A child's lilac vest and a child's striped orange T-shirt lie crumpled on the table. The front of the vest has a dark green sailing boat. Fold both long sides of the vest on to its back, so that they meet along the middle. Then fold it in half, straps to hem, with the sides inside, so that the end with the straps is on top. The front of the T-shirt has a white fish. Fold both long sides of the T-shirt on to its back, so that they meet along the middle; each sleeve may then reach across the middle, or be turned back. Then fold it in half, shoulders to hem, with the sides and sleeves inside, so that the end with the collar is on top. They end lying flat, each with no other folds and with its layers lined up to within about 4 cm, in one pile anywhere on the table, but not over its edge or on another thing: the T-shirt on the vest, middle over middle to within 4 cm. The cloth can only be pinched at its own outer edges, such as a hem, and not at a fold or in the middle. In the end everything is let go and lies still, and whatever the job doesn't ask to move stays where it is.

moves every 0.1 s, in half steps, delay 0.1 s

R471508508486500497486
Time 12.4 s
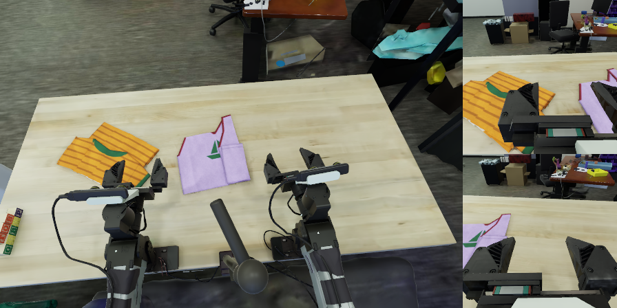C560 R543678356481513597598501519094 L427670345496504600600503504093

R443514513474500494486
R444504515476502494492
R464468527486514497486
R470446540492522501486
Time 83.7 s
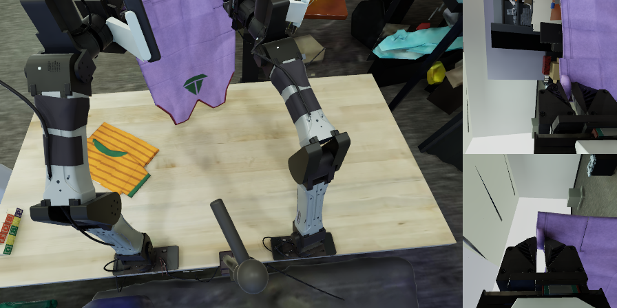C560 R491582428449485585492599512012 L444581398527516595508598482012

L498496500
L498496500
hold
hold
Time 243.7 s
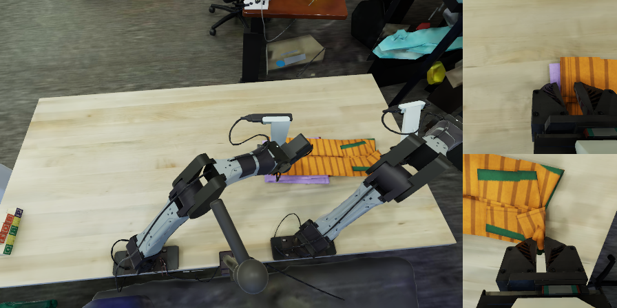C560 R637704355492597522597503523012 L535704374499572570600501499027

hold
hold
R470470499501504490490 L498464476500500500511
R440438501502510482490 L498430450500500500511
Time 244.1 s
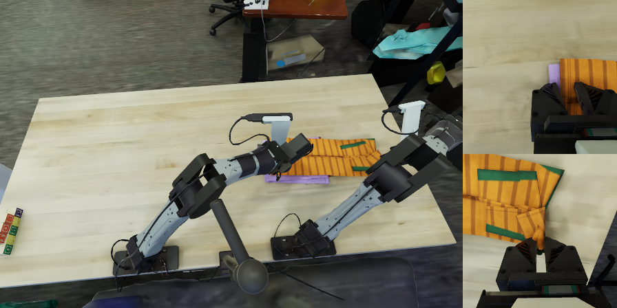C560 R637704355492597522597502523012 L536704374500572570600501499030

R416410499504514474490 L460404446500506500507
R409394508505516468490 L423378457502512496500
R425414508504516472490 L400382475503514494500
R438440501500518480490 L404404494503516494500
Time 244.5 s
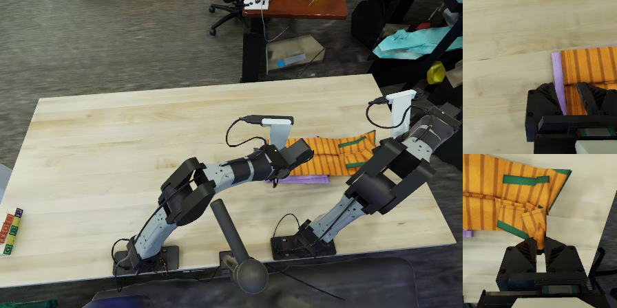C560 R623688355506596526597489519012 L530694365501572569600504494039

R450460494497520484490 L420436499501518494500
R469486489493518491490 L450476496498516498500
R463480487493516491490 L453480490496518498500
R461470489495516490490 L449474488498520496500
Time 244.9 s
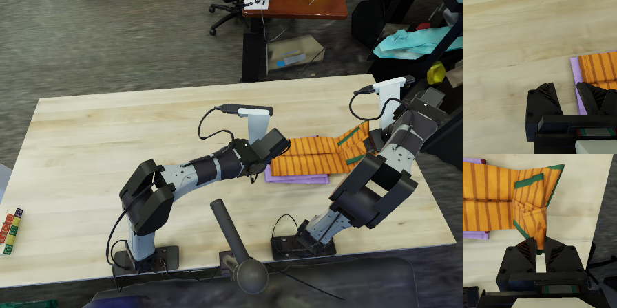C560 R616678356515595528597481515012 L517683365505571570599503490039

R449454492495516486490 L427462486498522496500
R463464491497512488490 L446460493501516494500
R465464489497514486490 L452460494503518492500
R463460491497516484490 L447474489501522494500
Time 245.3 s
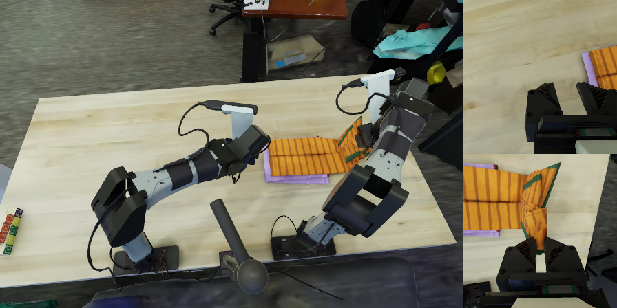C560 R607671355520594526596476511012 L506678363510572569598503483039

R452448494500518480490 L425484479496524496500
R466456499501514484490 L445480489499518494500
R468456495502518482490 L453476490501520492500
R460462495500520480490 L451486486501524494500
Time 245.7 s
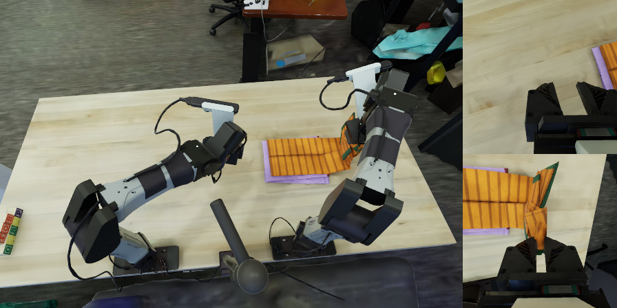C560 R598665355527593525595470509012 L494675362514573567597503477039

R450464494500518478490 L438496479498526496500
R462468497502516480490 L449492486501520494500
R477470492504520480490 L483488490503518494500
R484476495504520480490 L507496493503516494500
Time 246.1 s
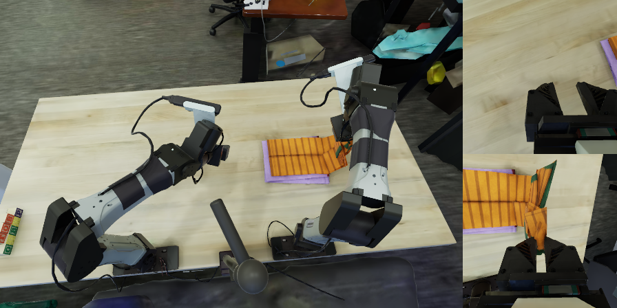C560 R589661355533592524593465508012 L484675360518573566596502471039

R482478496502518480490 L513502493501512494500
R484478497504516482490 L511500493501510494500
R492478497504516482490 L508498495501506494500
R498484500503514484490 L508498497503506494500
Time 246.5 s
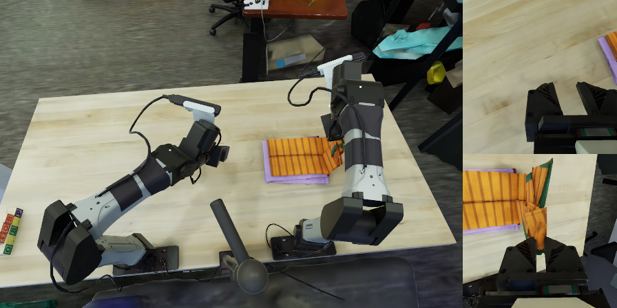C560 R583658354539589522591459503012 L484674359521573565594503467039

R500488502503512486490 L506496497503504494500
R500488504503510486490 L504494498503502494500
R499488506503510486490 L502492502
R499490508503508486490 L500496502
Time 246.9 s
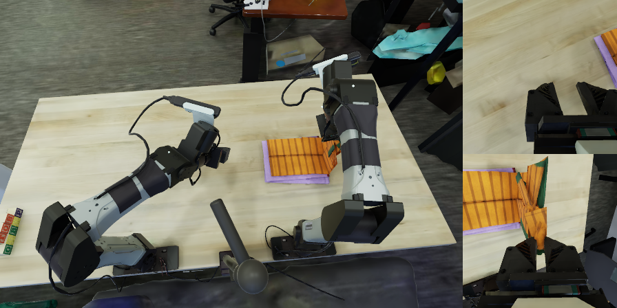C560 R581657353542588521590457500012 L485674359524573564594501465039

R505492508501508486490 L498500502
R509496509501508488490 L496504502
R513498509501506488490 L498502502
R513496509501506490490
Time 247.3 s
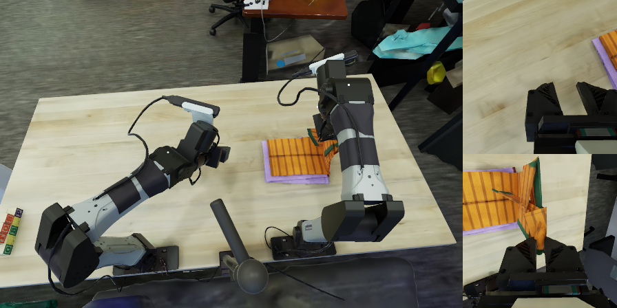C560 R579656353544587520589455499012 L486674359525572565594500465039

R513498511501504490490
R511498511501504490490
R509498511503502490490
R507498509503502494490
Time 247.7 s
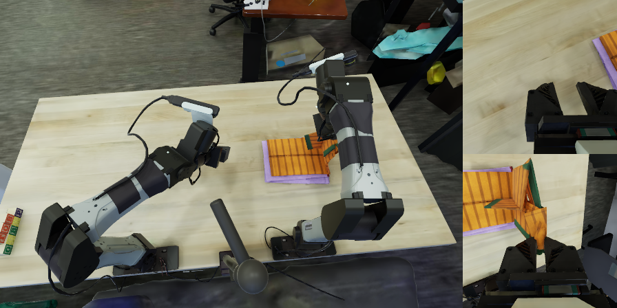C560 R580656353546587519588453498012 L485674359525572565594500465039

R505498506
R504500504
R502502504
hold
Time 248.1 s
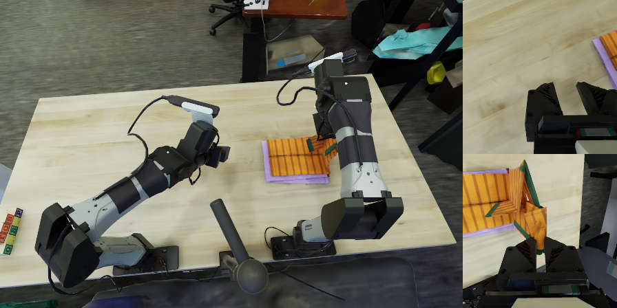C560 R581655354548585520587451497012 L485674359525572565594500465039

hold
hold
hold
hold
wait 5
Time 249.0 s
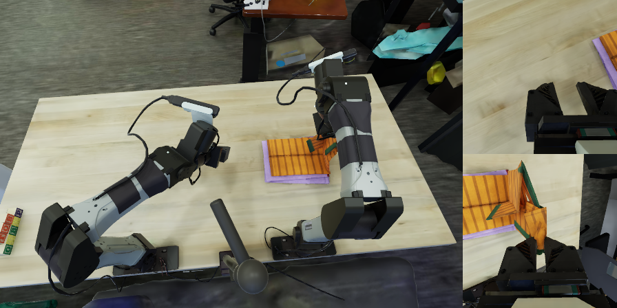C560 R581655355548585520587451497012 L485674359525572565594500465039

hold
hold
hold
hold
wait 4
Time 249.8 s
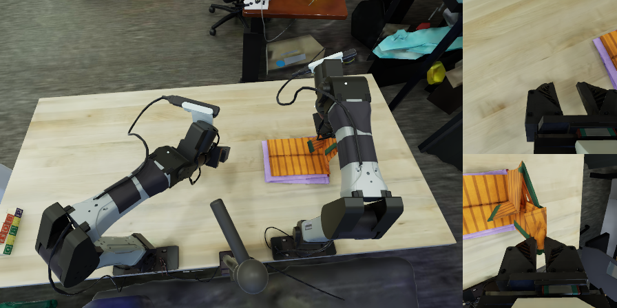C560 R581655354548585520587451497012 L485674359524572565594500465039

hold
hold
hold
hold
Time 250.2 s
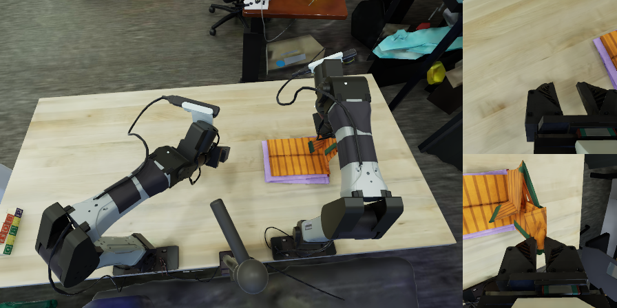C560 R581655354548585520587451497012 L485674359524572565594500465039

hold
hold
hold
hold
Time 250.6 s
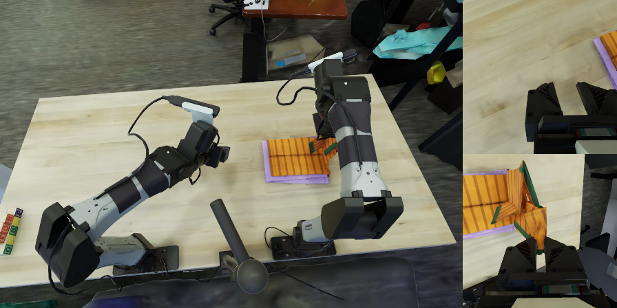C560 R581655354548585520587452497012 L485674359524572565594500465039

hold
hold
hold
hold
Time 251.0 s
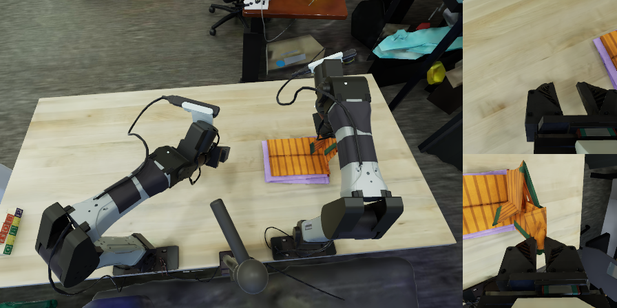C560 R581655354548585520587452497012 L485674359524572565594500465039

hold
hold
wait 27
R476510502504500498490 L471498489500508500500
R451520504508500499490 L443496481500516500500
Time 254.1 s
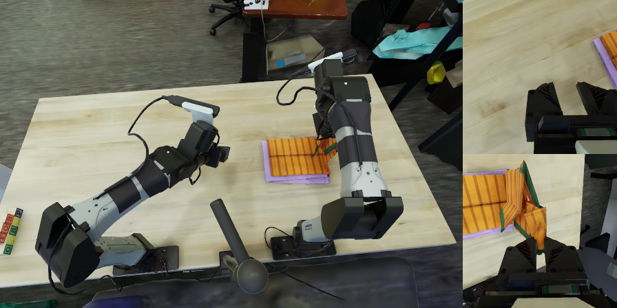C560 R581656354548585520587452497012 L485674359524572565594500465039

R433526504514502497490 L418496471500524500500
R455508506518506498490 L441500467500524500500
R463502509524510498490 L451508460498532502500
R459502510526512496490 L451516458494536503500
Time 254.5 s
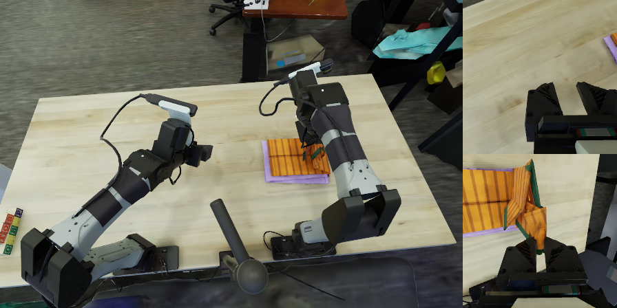C560 R570662354547586521588452502012 L472671359527570566593500463039

R447512511526512496490 L436518450494540503500
R459506510522510496490 L455514458496532502500
R469508511520514496490 L464514453496538500500
R471512514517514491490 L464516449494542499500
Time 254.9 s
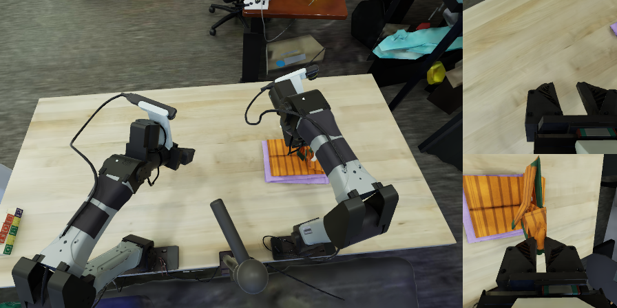C560 R562666354547584526587451498012 L460670356531571563589501455039

R461522513515514489490 L442516447494542497500
R471518512511512491490 L466512451496538498500
R477522510511514489490 L476506448498542496500
R479524510511514489490 L476498450501546494500
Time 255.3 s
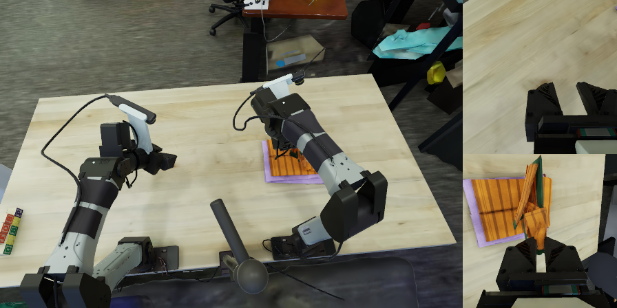C560 R555670355551582526586449495012 L448672352536574557584501446039

R471534510509512485490 L454492452503546492500
R481526508507510489490 L475490462505540492500
R481532510509510485490 L513492467505536492500
R481538510510510481490 L539492471505530490500
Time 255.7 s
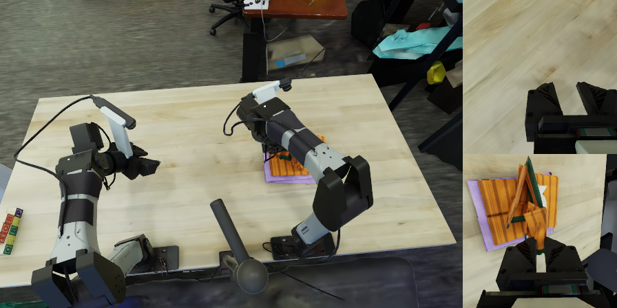C560 R550676356555579525583445492012 L436672348541575552578500438039

R483530507508508483490 L536490481503522490500
R486536505506508482490 L529488486503516490500
R488534503507508487490 L527488490503512490500
R484542501505508488490 L523492492503508490500
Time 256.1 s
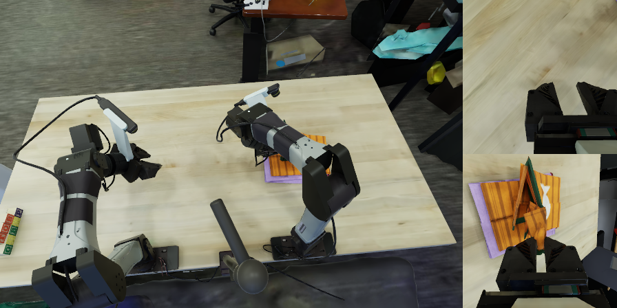C560 R547681357563573525577437490012 L439672346546574549573500431039

R486534499503506492490 L517494493501504492500
R486534497502508498490 L508498495
R486536495502510500490 L504500496
R485540493500508500490
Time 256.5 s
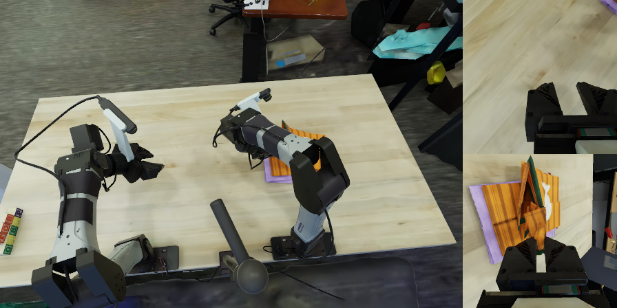C560 R546684358569568526572431489012 L441671346550572548571498429039

R483542492498508500490
R483540490498508502490
R479540490500508504490
R479540488499508506490 L498504498
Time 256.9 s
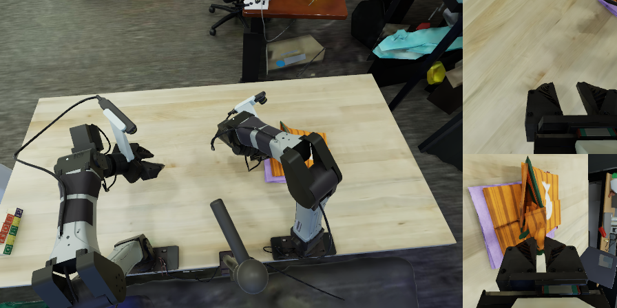C560 R546687358573564526568427488012 L441671346550572549571498429039

R479538488497508508490 L498504500
R481536486497508510490 L500504498
R481534486497508512490 L500504498
R481532486497508512490 L498504500
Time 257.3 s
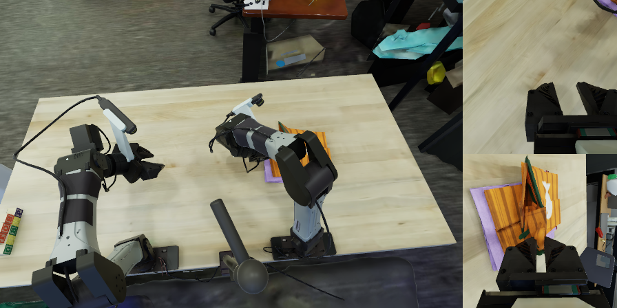C560 R546688359574562526566426488012 L441671345550571549571498429039

R483532486497508512490 L498504500
R483532486497508512490 L498504500
R483532486497508512490 L498504500
R483530488497508512490
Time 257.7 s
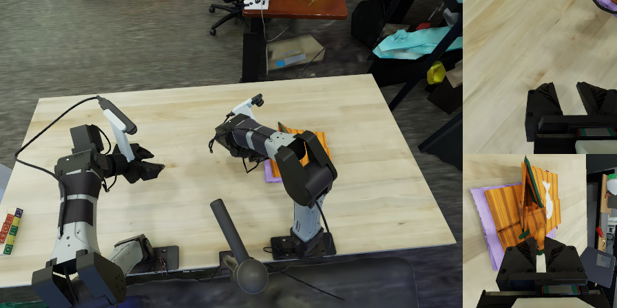C560 R545688358574561526566426488012 L441671345550572548571498429039

R485526489497508512490
R487524489497508512490
R487522489495508512490
R487522489495506512490
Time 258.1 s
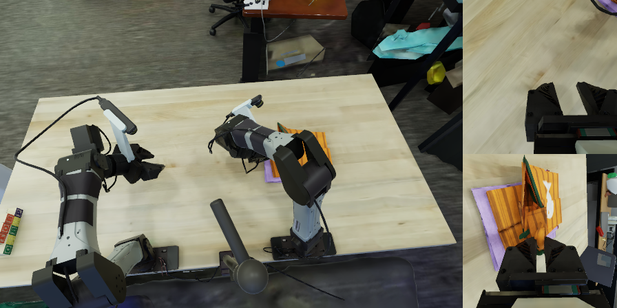C560 R545689358575561526566426487012 L441671345550572548571498429039

R487522489495506512490
R487522489495506512490
R487520491495506512490
R487520491497506512490
R489518491497506512490
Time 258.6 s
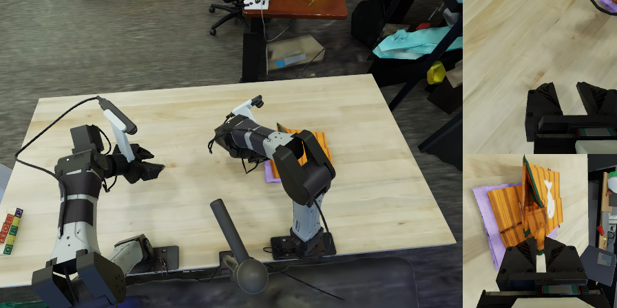C560 R545689358574562525566426487012 L441671345550572548571498429039

R489516493497504510490
R490512495497504508490
R494508497
hold
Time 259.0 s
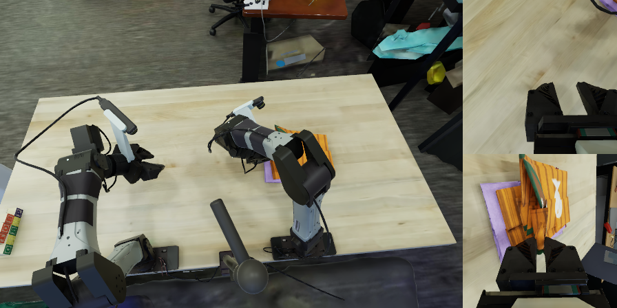C560 R542693356570568522571431486012 L441671345550572548571498430039

R514482505503496490490
R522470506503494484490
R524470506503494484490
R524470506503494484490
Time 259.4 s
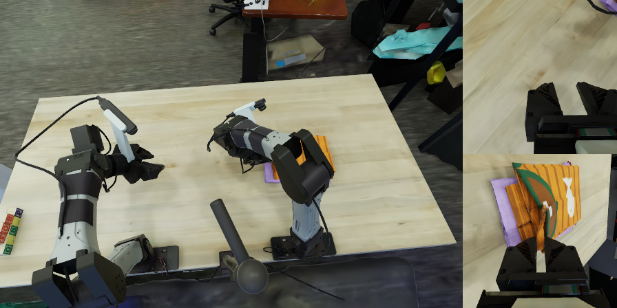C560 R540696356567571519574434485012 L441671345550572548571498430039

R521472508503494484490
R517476508503494488490
R511480507505496492490
R505488506502496496490
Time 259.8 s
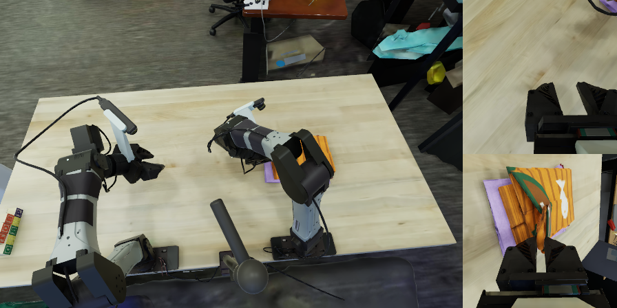C560 R543693356571567521570430486012 L441671345550572548571498430039

R502492504
R500496502
hold
hold
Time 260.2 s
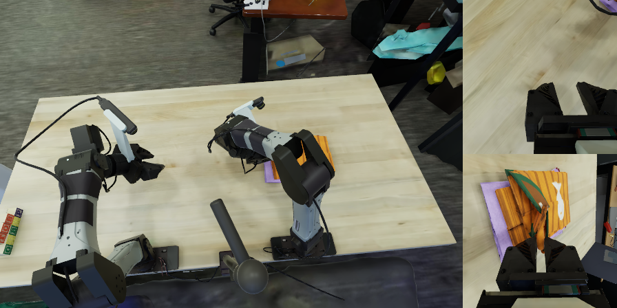C560 R543692357572566522569429487012 L441671345550572548571498430039

hold
hold
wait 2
R495488490
R492474479
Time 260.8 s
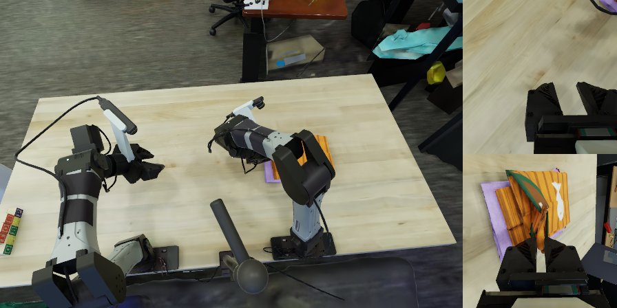C560 R543692357572566523569429487012 L441671345550572548571498430039

R492476479500502502522
R491482485502502502522
R493492491502504502518
R492498495
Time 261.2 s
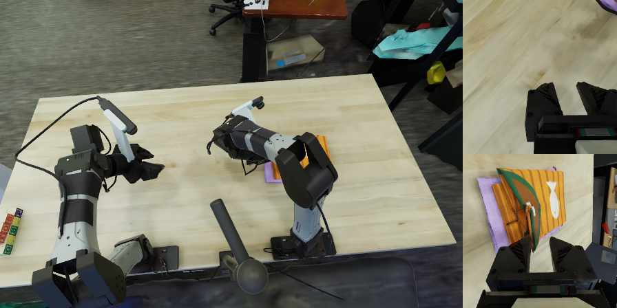C560 R543689355572566523569429488032 L441671345550572548571498430039

R492498497
R492498497
R463462489511494511507
R433424480520486520507
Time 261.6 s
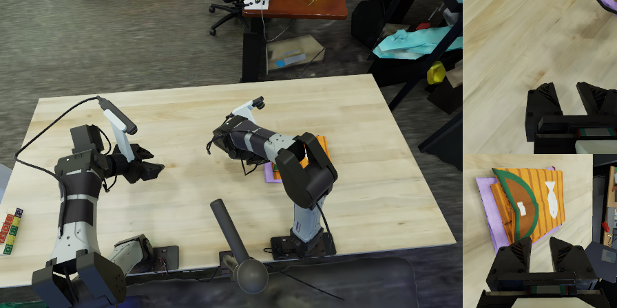C560 R543688354572565523569429487034 L441671345550572548571498430039

R441392483525478530500
R469376489523480536500
R517406483509486537500
R540440479495486536500
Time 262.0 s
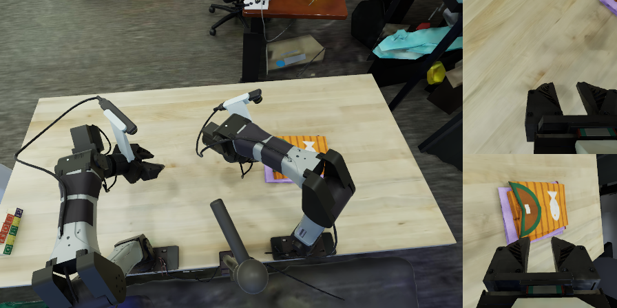C560 R534671352556571542582444486038 L441671345550572548571498430039

R548468474485484535500
R542484474481480534500
R532490475481476536500
R526490478482474541500
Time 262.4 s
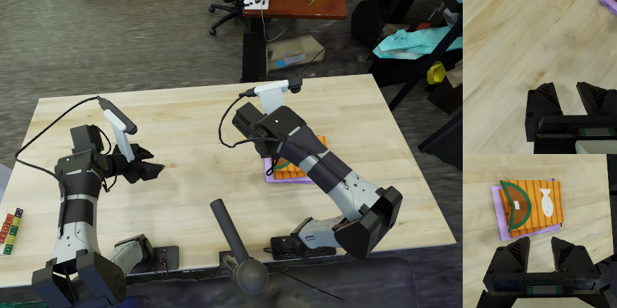C560 R545661347541581541591460489038 L441671345550572548571498430039

R505500490487478529500
R484506505492480519500
R466512517495480512500
R470512521497486508500
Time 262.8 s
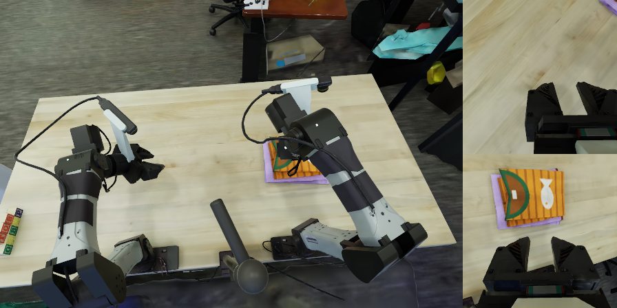C560 R550659342528588538596472495038 L441671345550572548571498430039

R476508524501490506500
R478506524503494506500
R482506523503496506500
R486504517504498504500
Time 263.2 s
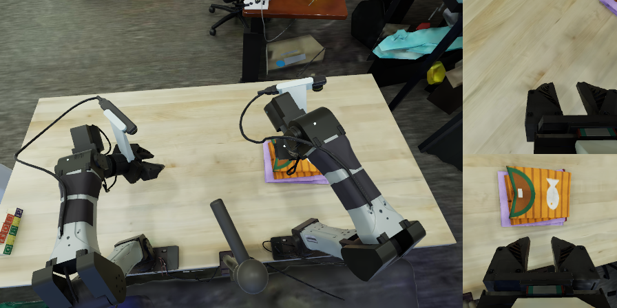C560 R548660343525589537596473499038 L441671345550572548571498430039

R493502511
R497502506
hold
R502504498
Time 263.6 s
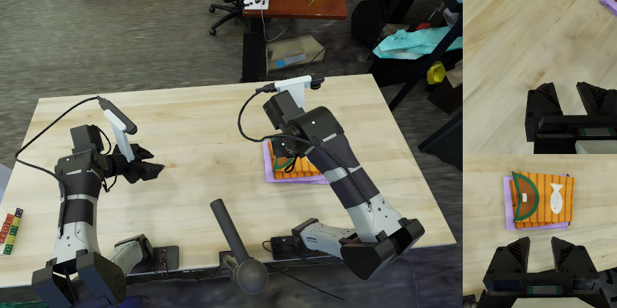C560 R546660345523589539597475500038 L441671345550572548571498430039

R502502496
R502502496
hold
hold
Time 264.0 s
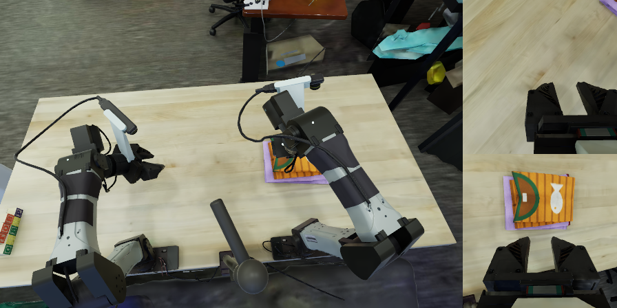C560 R546660345523589539597475501038 L441671345550572548571498430039

hold
hold
hold
hold
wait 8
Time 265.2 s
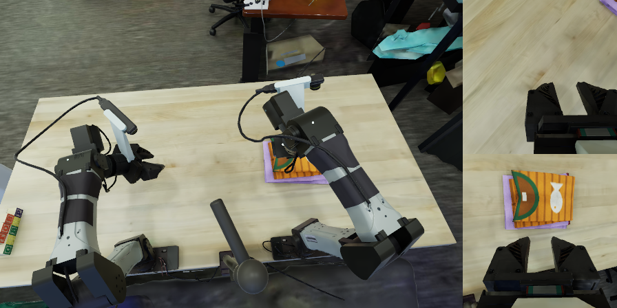C560 R546661345523589539597475500038 L441671345550572548571498430039

hold
hold
hold
hold
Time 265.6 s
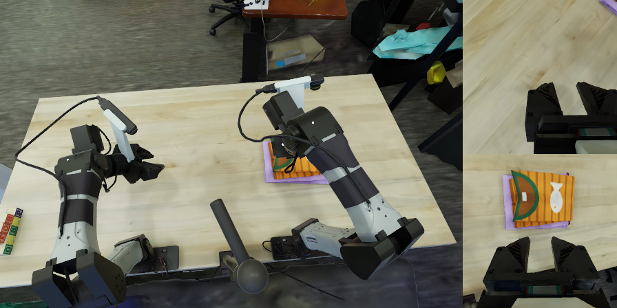C560 R546661345523589538597475500038 L441671345550572548571498430039

hold
hold
hold
hold
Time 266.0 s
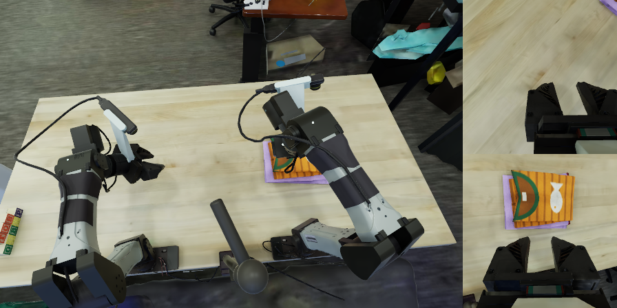C560 R546661345523589538597475500038 L441671345550572548571498430039

done
